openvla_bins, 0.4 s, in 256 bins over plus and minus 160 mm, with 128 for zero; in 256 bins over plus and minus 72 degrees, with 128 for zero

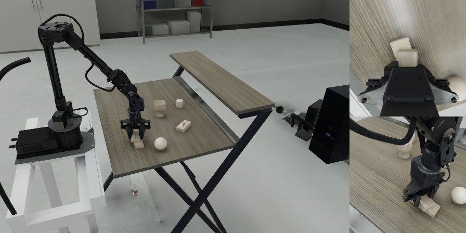R -130 62 944, 2 86 51, 100 0 -5, 29. Camera 554, 0 -87 -50

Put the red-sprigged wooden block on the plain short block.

128 127 128 128 128 127 218
